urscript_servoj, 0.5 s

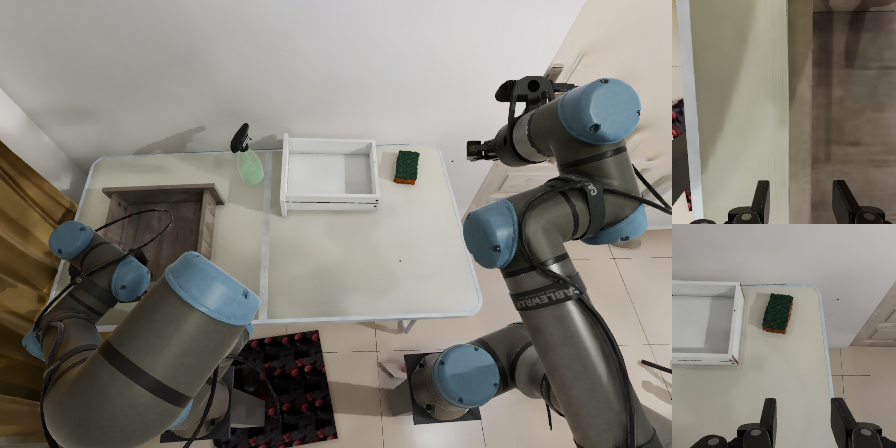R joints -74 -54 -110 -77 84 16, 373 -358 440, 51 1 -86, -2 -100 -3, 39. L joints -36 -74 -145 -50 87 -35, 293 451 70, 7 0 -100, 100 -2 7, 45. Camera -84 -40 1028, 48 -2 -88, -6 -100 -1
servoj([-1.2860, -0.9341, -1.9285, -1.3499, 1.4614, 0.2802]) # right
rq_move(141) # right
servoj([-0.6241, -1.2992, -2.5261, -0.8808, 1.5116, -0.6025]) # left
rq_move(124) # left

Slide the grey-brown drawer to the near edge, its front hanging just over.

rq_move(142) # right
servoj([-0.6265, -1.3205, -2.5362, -0.8507, 1.5103, -0.6047]) # left
rq_move(122) # left
